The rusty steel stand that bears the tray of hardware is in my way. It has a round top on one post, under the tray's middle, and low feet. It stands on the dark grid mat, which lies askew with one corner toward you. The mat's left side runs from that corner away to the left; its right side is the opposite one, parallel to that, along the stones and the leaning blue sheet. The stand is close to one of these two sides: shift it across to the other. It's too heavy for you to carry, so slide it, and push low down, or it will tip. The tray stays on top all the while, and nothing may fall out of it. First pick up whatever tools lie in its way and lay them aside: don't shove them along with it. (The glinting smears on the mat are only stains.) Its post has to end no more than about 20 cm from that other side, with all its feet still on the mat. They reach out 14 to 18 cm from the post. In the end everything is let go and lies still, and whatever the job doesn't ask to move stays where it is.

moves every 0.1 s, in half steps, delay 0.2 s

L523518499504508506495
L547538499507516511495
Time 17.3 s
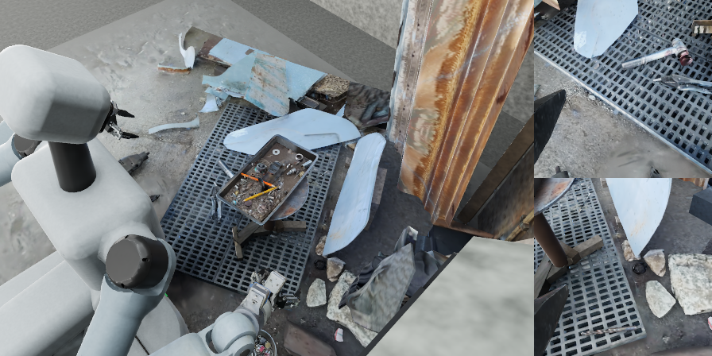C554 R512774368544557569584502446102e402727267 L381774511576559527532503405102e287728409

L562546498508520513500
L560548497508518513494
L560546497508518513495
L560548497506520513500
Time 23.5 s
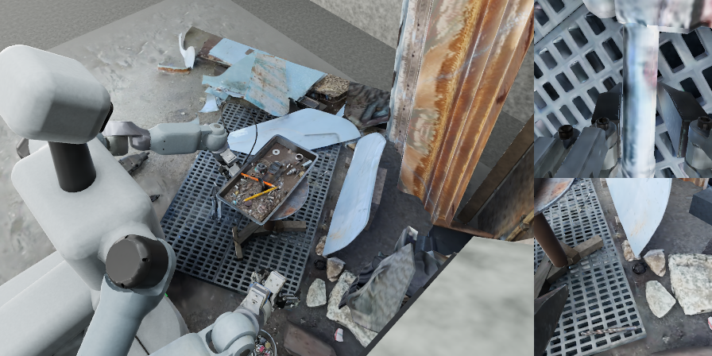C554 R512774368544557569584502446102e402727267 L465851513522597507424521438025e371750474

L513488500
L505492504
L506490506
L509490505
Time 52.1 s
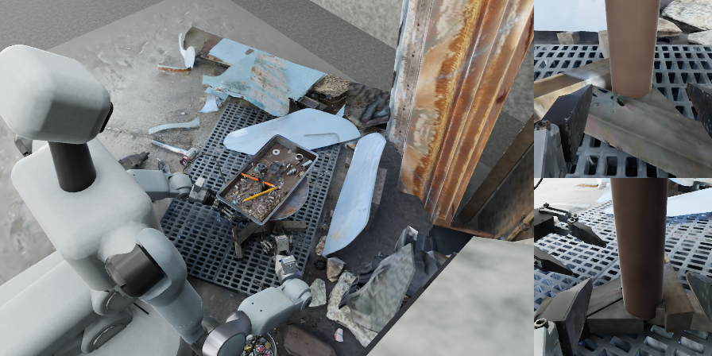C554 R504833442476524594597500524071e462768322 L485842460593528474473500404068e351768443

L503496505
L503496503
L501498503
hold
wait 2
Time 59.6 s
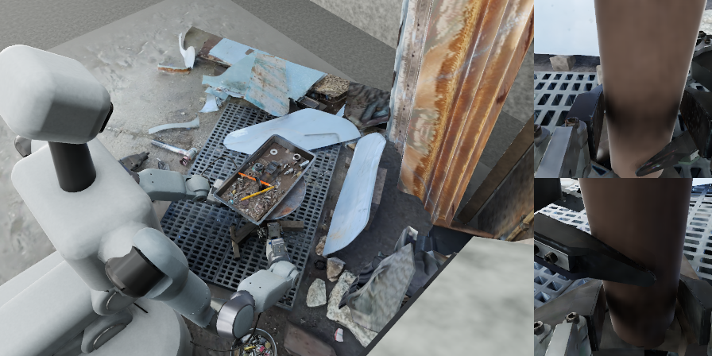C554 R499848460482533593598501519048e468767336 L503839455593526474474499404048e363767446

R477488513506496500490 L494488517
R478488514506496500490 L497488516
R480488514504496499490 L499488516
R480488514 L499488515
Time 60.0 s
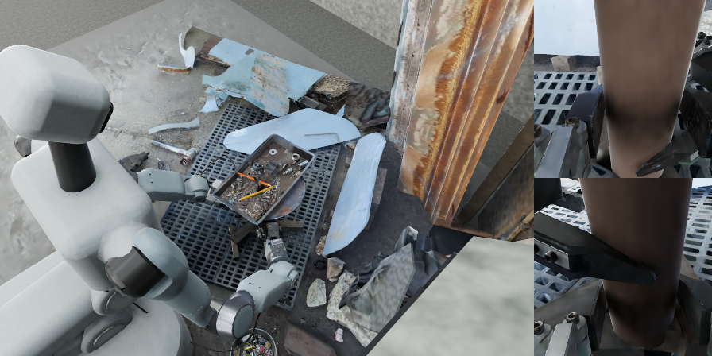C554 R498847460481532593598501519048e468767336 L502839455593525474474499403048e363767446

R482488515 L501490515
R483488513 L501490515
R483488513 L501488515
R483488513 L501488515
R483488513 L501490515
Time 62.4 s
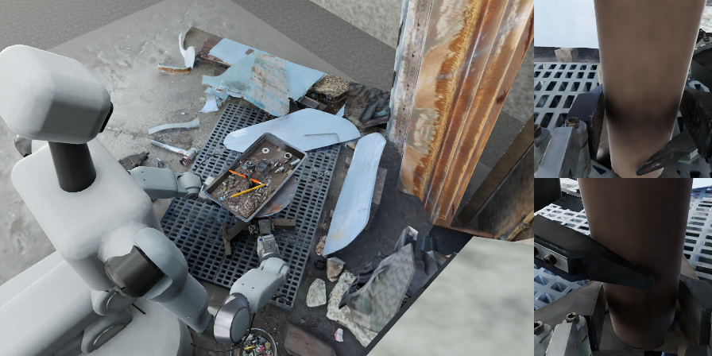C554 R490847463482533592598501519048e465768332 L494838458593526474473499404048e356767448

R463470528508496501490 L493478527
R463470530508496501490e503498503 L492476529499496496490
R462470532508496501490e506498502 L492476529499496496490
R461470529508494501490 L492476529500496494490
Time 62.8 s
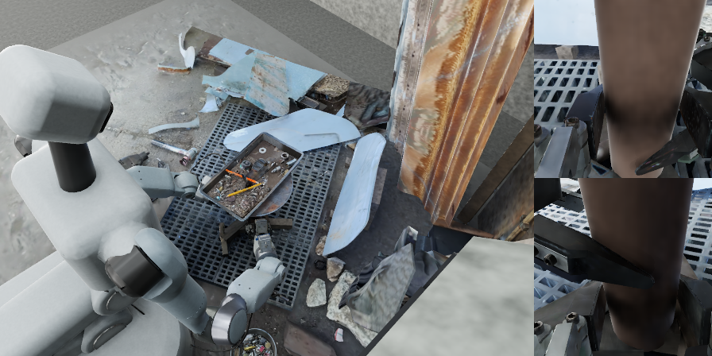C554 R487847463482533593598501519048e464768331 L491838458593526474473499404048e354766448

R463470528508494501490 L493478527502496494490
R463470528508494501490 L492478529502496494490
R461470529508496501490 L490476528502496494490
R461470529508496501490 L490476530499496496490
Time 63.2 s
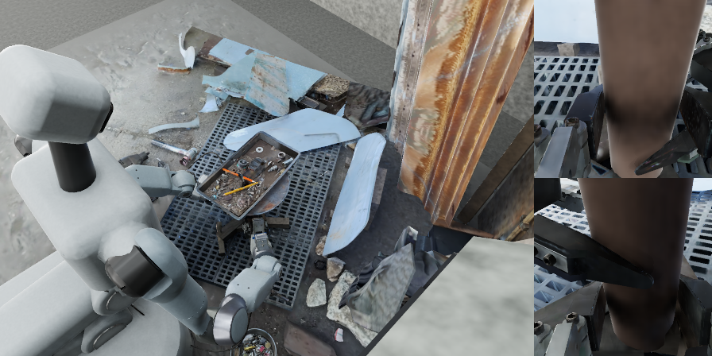C554 R484847464481533592598501519048e465768331 L488838459593526474473499404048e351766448

R461468529508496501490 L490478530499496496490
R463468530508496501490 L492478529502496494490
R461468529508496501490 L492478531502496494490
R500500500500500500490 L500500500500500500490
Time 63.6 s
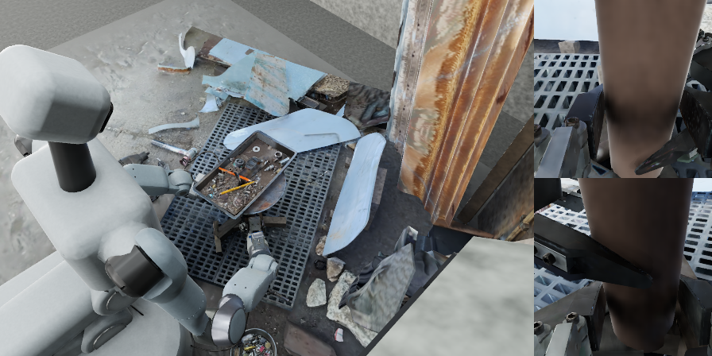C554 R481847465482533592598501519048e464768330 L485838460593526473472499404048e349765449

R500500500 L500500500
L504498501
L504498501
L504498501
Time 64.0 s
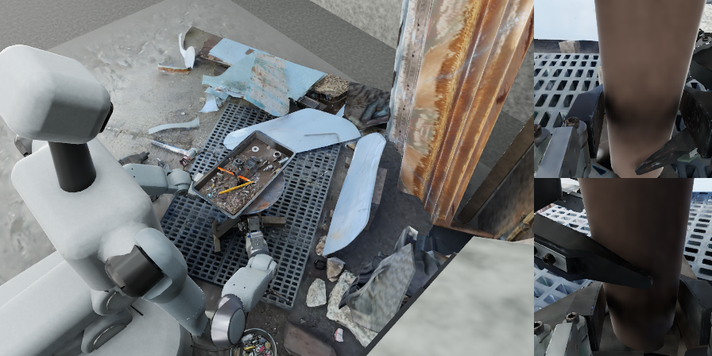C554 R481847465481533592598501519048e463768330 L484838460593526473472499404048e348765449

R496492505 L503496503
R492486510 L504492506
R487482515504500499490 L503488509501498498490
R481476519 L500486513
R473470523506498500490 L497482516
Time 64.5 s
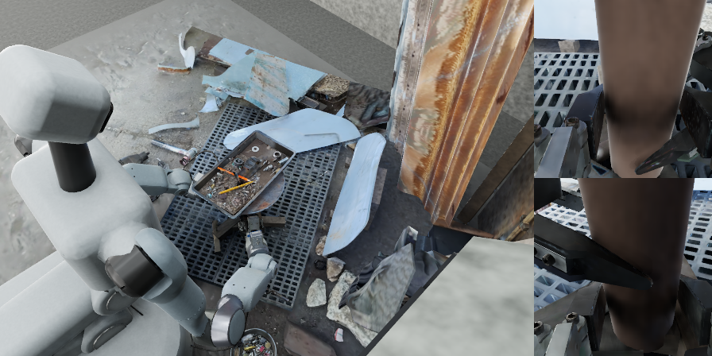C554 R481847465482534592598501519048e463768330 L484838460592527473472499404048e348765449

R467466529506496500490 L496480518
R465466528508496501490 L494480519500496494490
R465466528510496501490 L493480521500496494490
R463466530510496501490e506498506 L491480520500496494490
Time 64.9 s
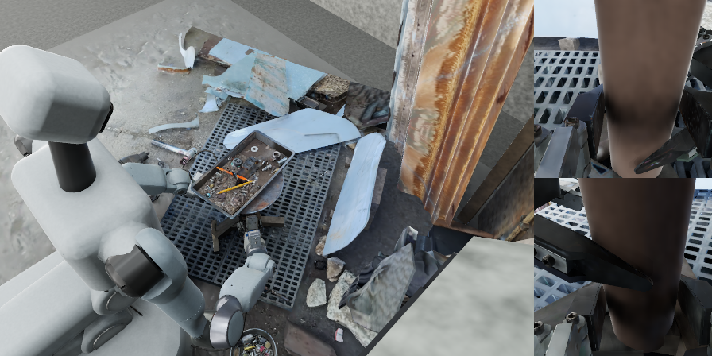C554 R479847466483535592598501518048e462768329 L483838461592527473472499404048e347765449

R463466530510494501490e508498507 L492480523502496494490
R463466530511492499490 L493480521502496494490
R465466530513494500490 L493480521502496494490
R463466530510496501490 L491480520499496496490
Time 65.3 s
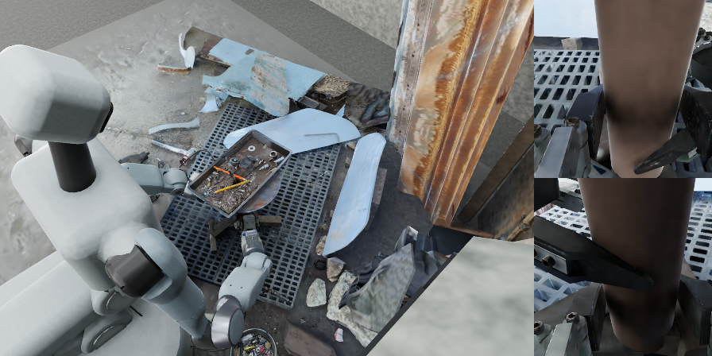C554 R477846467482534592598501519048e463768329 L480838462593526474473499404048e345764449

R463466530508496501490 L490480522
R465466530508496501490 L491480520
R465466530510496501490 L492480523
R465466530510496501490e504500506 L490480522
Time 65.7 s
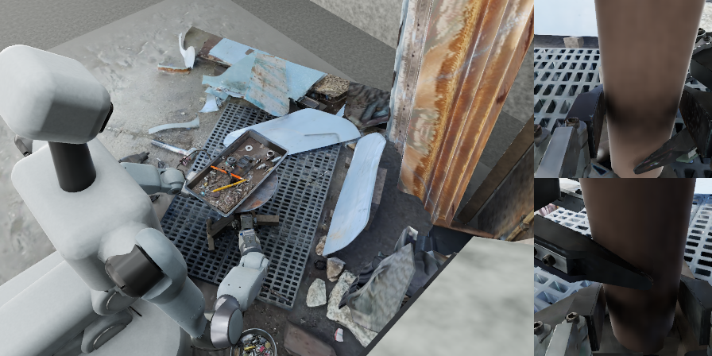C554 R474846468482534592598500519048e463768329 L477838462593526474474499404048e343764449

R465466530508496501490e506498506 L490480522
R465466528508496501490 L493480521502498494490e491500495
R466464526508496501490 L493480521e493500496
R466464526508496501490 L493480521
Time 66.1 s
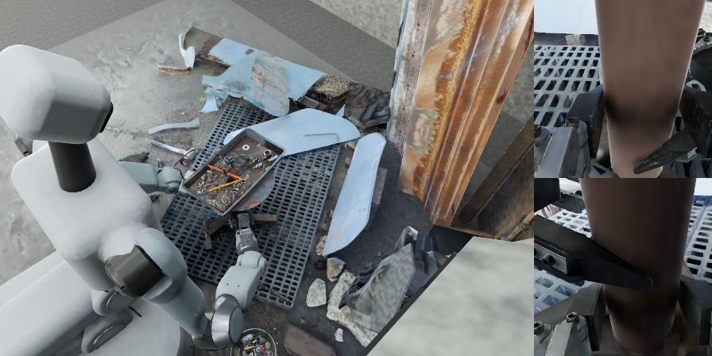C554 R471846469482533593598500519048e463768329 L475837464593526474473499404048e341763449

R465464528508496501490 L492480523
R465464530510496501490 L490480522
R465464530510496501490 L490480524
R465464530510496501490e504500508 L490480524
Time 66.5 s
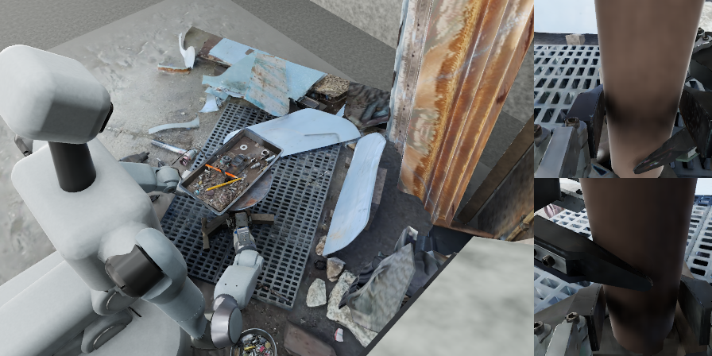C554 R469846469482534592598500520048e462768329 L472837464593526474473499404048e339763448

R465464530508498501490e504498506 L492480523
R465464528508496501490 L492480523
R465464528508496503490 L492480523
R465464528509496503490 L490480522
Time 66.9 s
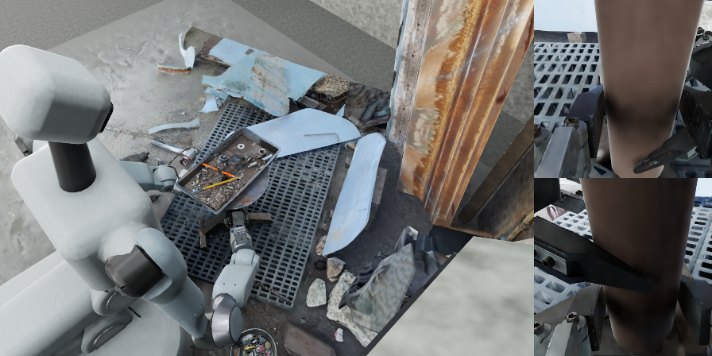C554 R466846470482533593598500519048e463768329 L470837465593526474473499404048e338762448

R463464528510496501490 L490480524
R463464528508498501490 L490480524e489498494
R465464528508498501490 L490480522e490500492
R465464528510496501490e503500509 L492480525501496496490
